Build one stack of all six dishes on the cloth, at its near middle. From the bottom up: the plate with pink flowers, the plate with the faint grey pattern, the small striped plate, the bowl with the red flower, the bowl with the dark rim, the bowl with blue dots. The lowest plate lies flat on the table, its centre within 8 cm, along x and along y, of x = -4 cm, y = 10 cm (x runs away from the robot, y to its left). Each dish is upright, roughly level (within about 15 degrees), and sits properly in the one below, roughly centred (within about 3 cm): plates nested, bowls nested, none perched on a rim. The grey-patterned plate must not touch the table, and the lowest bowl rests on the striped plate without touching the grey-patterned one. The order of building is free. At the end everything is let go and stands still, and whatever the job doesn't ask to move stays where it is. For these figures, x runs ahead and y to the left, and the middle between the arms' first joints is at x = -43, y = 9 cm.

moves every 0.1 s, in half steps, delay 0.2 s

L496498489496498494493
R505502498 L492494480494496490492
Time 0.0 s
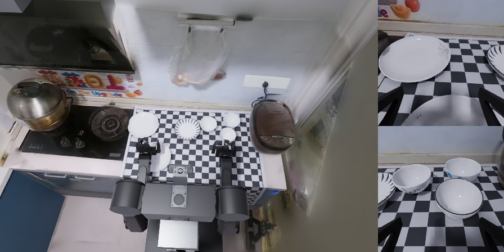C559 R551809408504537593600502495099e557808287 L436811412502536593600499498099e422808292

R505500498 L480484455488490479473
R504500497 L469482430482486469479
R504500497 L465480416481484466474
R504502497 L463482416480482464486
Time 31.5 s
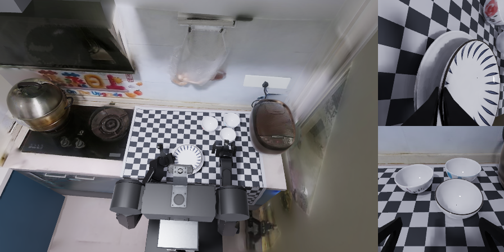C559 R551809408504537593600502495099e557808287 L475821385549571550580440507006e412806301

L492510503
L492510503
L492510503
L492510503
L492506503
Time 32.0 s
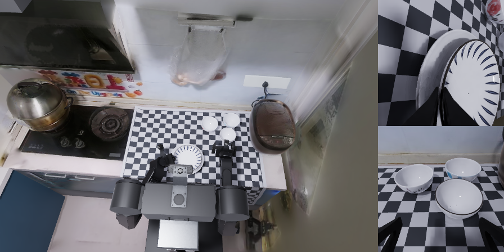C559 R551809408504537593600502495099e557808287 L475822386549572550580441507006e412806301

L496502500
hold
hold
hold
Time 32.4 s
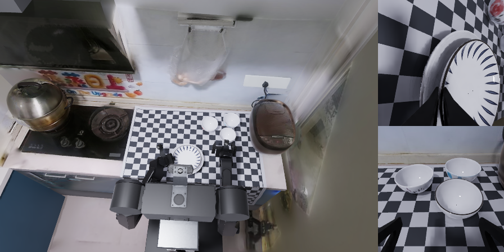C559 R551809408504537593600502495099e557808287 L474823386548572550580441508006e412806300

L500500500498500499515
L500500500498500499515
L499500502500498500513
hold
hold
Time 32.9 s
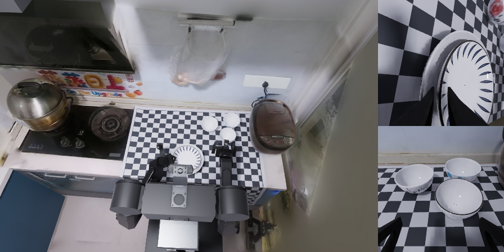C559 R551809408504537593600502495099e557808287 L474823386549572550580440508018e412806300

hold
hold
R488500512496494498485 L490492493
R475500524492488494485 L478484485
R458496546488478488466 L456460472502498501500
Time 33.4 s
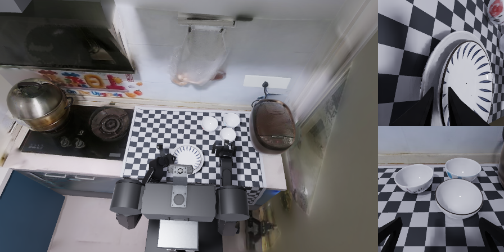C559 R551809408504537593600502495096e557808289 L474822386548572550580440509018e411806300

R440490569485468484475 L435442460502494501500
R436492578482464482465 L418430463504488500500
R434496577480462482480 L411428468506484501500
R439500571482466482486 L394444467504474500500
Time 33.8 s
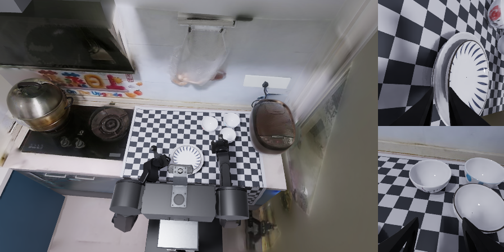C559 R541809415492547588599495512051e560807299 L465816381546573551579440513019e406804295

R449502564485474486500 L377462461504466502500
R452516568486478489500 L388484460502470501500
R449526573487480489500 L408492465502476501500e498480417
R465530559490490493500 L438494477501484503500e508490446
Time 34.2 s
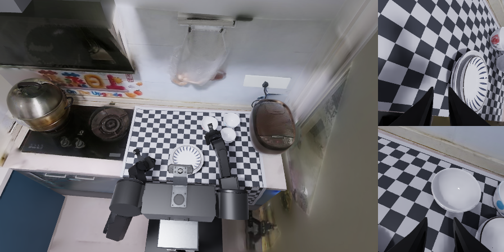C559 R527809430478559577592487536033e563803320 L440807373534572560574440530019e399799282

R477528538 L463496484500488500500
R481520515 L493496492
R484510506 L503498495
R488494506 L506500496
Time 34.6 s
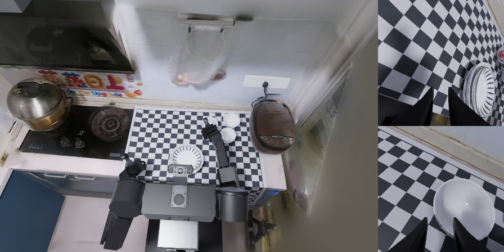C559 R524815437477564573590486541033e562800330 L430806371527572564572441537019e398797274

R488492507 L506498496
R488492507 L506500496
R488492507 L506498496
R489494504 L506500496
R493498501 L504500497
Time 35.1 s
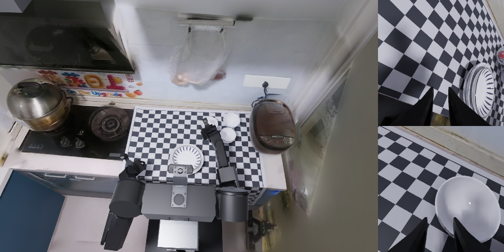C559 R524815438477564573590486541033e562799330 L430806371527572564572441536019e399797273

hold
hold
hold
hold
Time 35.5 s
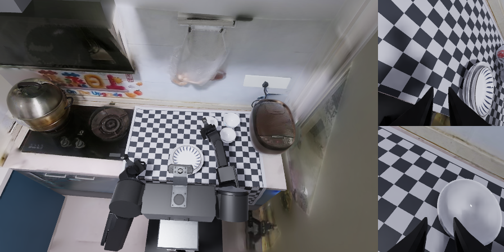C559 R523814438476564573590486541033e561799332 L431806370527572563572441536019e399797273

R496508509
R492516516
R488526525500498500500
R488530530
R491532527
R493530523
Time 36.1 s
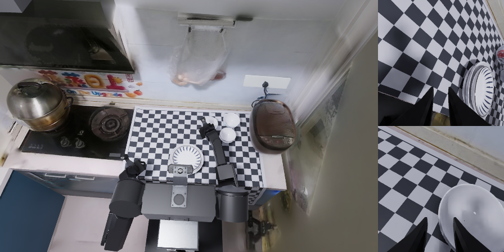C559 R521817442476562574590486542033e560798334 L431806370528572563572441536019e399797273

R495524515
R497518510
R499508506499500502467
R501502503500500500467
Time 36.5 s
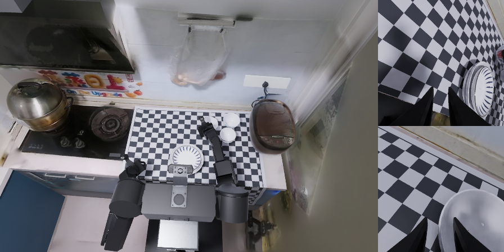C559 R519822446475563574590486542033e559797338 L431806370528572563572441536019e399797273

R502500501500502500482
R500500500500502500493
R500498500500500500493
R501498498500500500493
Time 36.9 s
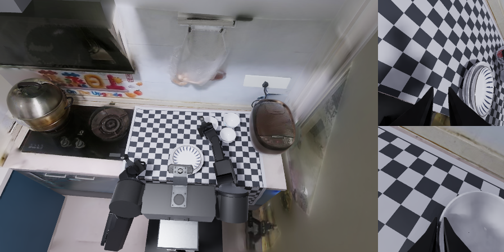C559 R519822447476563574590486541008e558796338 L431806370528572563572441536019e399797273

R499484493500500500493
R494472486500498500493
R482440463502494501493
R470410443505492504493
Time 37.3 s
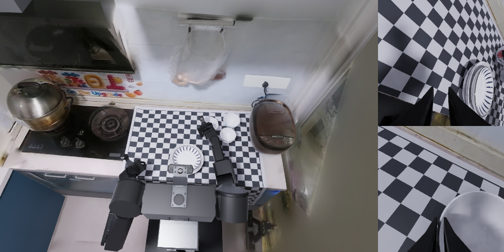C559 R519821446477565572590486542008e558797337 L431806370528572563572441536019e399797273

R454408411507486503493
R444420391508480502493
R434444375507476503493
R428464368505474503493
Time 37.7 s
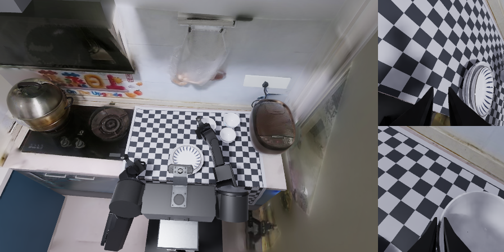C559 R511807431470565570586486550008e558801330 L431806370528572563572441536019e399797273

R430480364504474502493
R430486364504472502493
R432490365504474502493
R435492367504476502493
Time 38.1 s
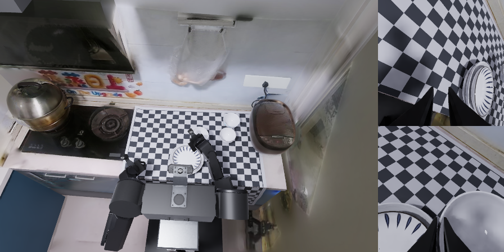C559 R499804409459565565577486562008e557805317 L431806370528572563572441536019e399797273

R447492384502482501493
R454492402502484501493
R469488436503490504493
R478490454503492504493
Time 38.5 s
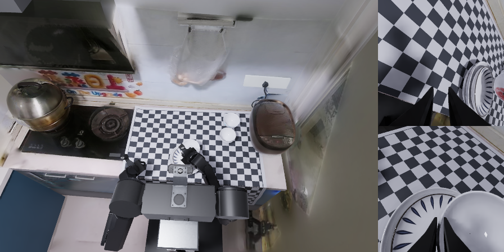C559 R486805384450565557566486574008e556808303 L431806370528572563572441536019e399797273

R491492478
R495494487
R499496493
R499496493
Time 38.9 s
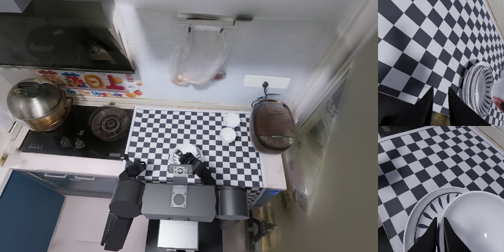C559 R483804379447564556564486576008e555809300 L431806370528572563572441536019e399797273

R499496493
R499496493
R499496493
R500498496
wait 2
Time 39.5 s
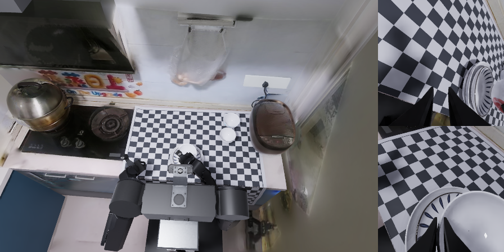C559 R483803379447563556564486576008e555809299 L431806370528572563572441536019e399797273

hold
R498508499496500500493
R497516501491500500493
R497528501488500501493
R497536505491502500493
R502544505494502499493
R504546502
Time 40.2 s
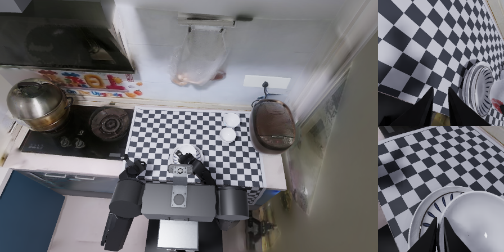C559 R482805378446564554563489577008e555809298 L431806370528572563572441536019e399797273

R504542500
R508536502
R508524502
R508518502
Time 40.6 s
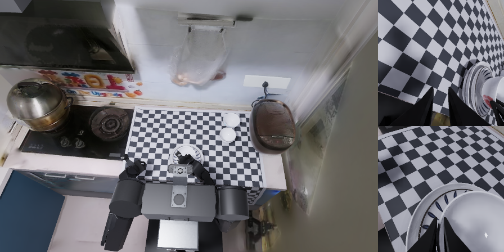C559 R481811378446565554564490576008e555809297 L431806370528572563572441536019e399797273

R508512502
R508512502
R508512502
R508512502
R506510501
R506506501
R506504501
R506504501
hold
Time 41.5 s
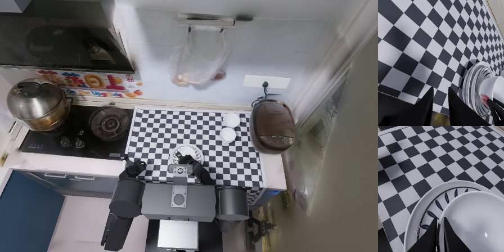C559 R482812378446565553564490576008e555809297 L431806370528572563572441536019e399797273

hold
hold
hold
hold
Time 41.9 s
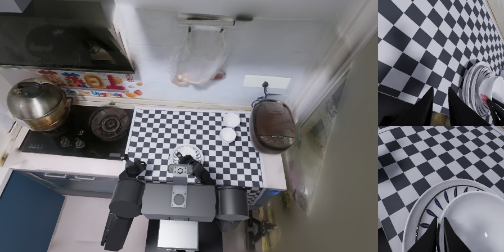C559 R482813378446566553564490576008e556809297 L431806370528572563572441536019e399797273

R500500500500500500519
R500500500500500500519
R500500500500500500515
hold
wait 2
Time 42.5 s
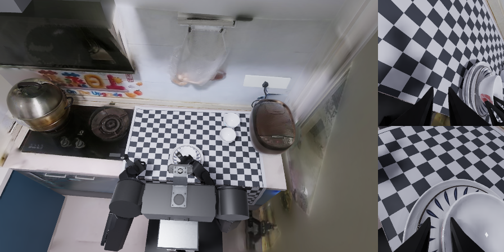C559 R482813379446566553564490576025e556809297 L431806370528572563572441536019e399797273

hold
R508490493
R517480484
R534468481499502502500
R547458481501506503500
R576466517504516500500
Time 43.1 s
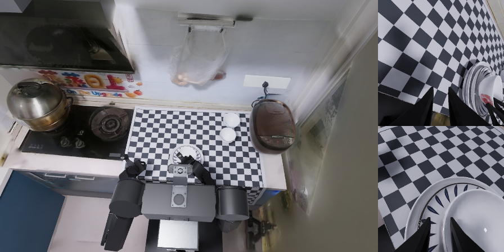C559 R484811377446567552563491577025e557808296 L431806370528572563572441536019e399797273

R593476542504524500500
R615488566503532499505
R623490577504534500505
R629492587505536498500
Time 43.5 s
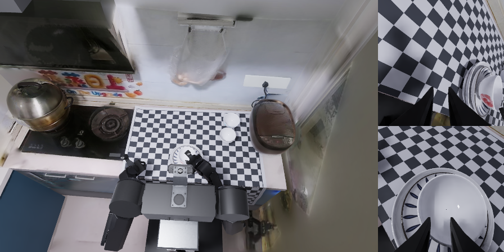C559 R501807381454567559573492567027e564807294 L431806370528572563572441536019e399797273

R631496587504538497500
R630506585503538499500
R628508584503536499500
R627514581501532498500
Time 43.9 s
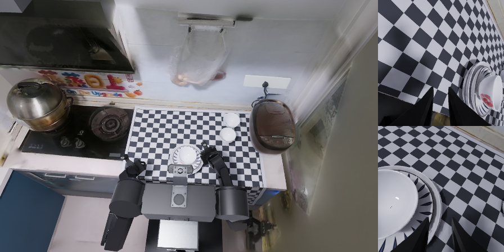C559 R525806396470564571588489547029e570805296 L431806370528572563572441536019e399797273

R625516582503530499500
R596526577500524500500
R568536571498516499500
R530530552499508502500
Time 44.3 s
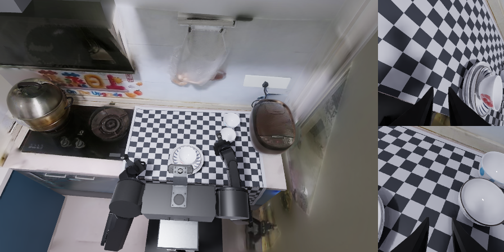C559 R547809411485563576595488529029e574803302 L431806370528572563572441536019e399797273

R514526536
R504512520
R498502513
R494494508
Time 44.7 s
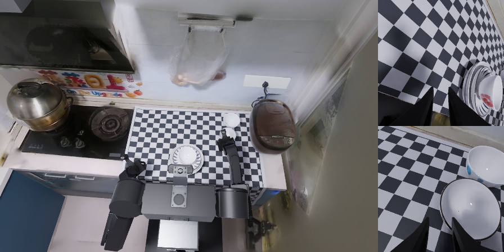C559 R551815418487564576596488526029e575802307 L431806370528572563572441536019e399797273

R494494508
R494494508
R495496506
R496498505
R495500502
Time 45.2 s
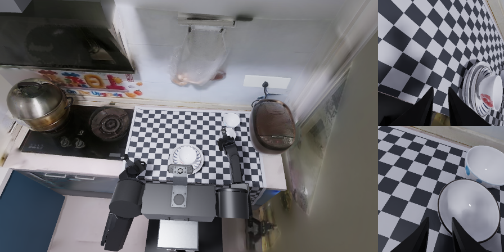C559 R551814419488564576596488526029e575802307 L431806370528572563572441536019e399797273

R495500502
R496500500
hold
hold
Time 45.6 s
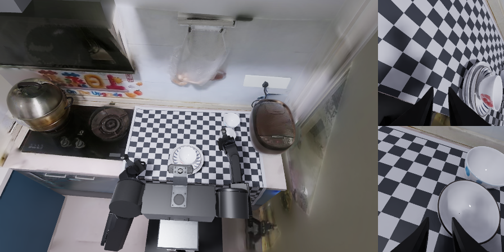C559 R551814419487564576596488526029e575802308 L431806370528572563572441536019e399797273

hold
R497512512
R492522525501498498500
R492534534
R489540537
R489538528
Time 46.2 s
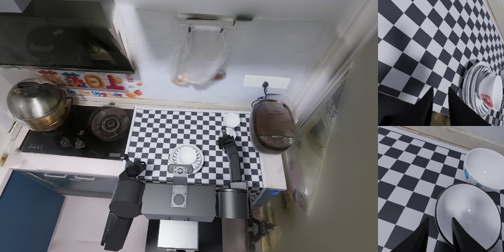C559 R551816423488562578596487525029e574802311 L431806370528572563572441536019e399797273

R490530520
R494516508496498498471
R495508502498498499471
R496502500500498500485
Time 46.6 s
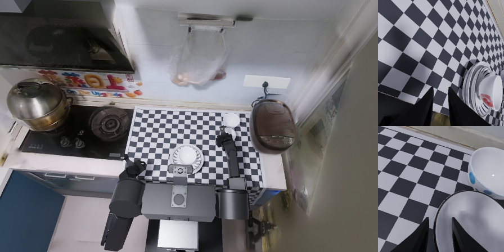C559 R550821428488563577596488525016e572801315 L431806370528572563572441536019e399797273

R498502499498500499493
R498502499498500499493
R496500498500498500493
R491488496
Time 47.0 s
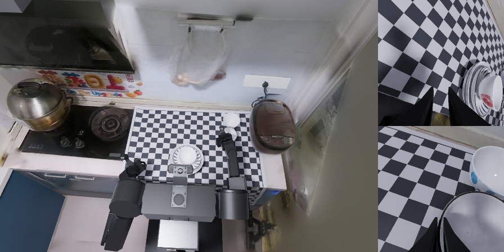C559 R550822428488563577596488525007e572801315 L431806370528572563572441536019e399797273

R486474491
R470442479500492500493
R454408471504488502493
R434386457509486500493
R420384446508484502493
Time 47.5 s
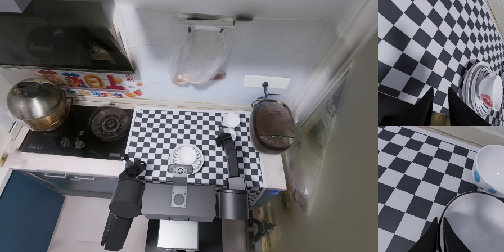C559 R546815425486567573595488529007e572801316 L431806370528572563572441536019e399797273

R394404429507474503493
R388426419508468502493
R386460410504468502493
R382476408504470502493
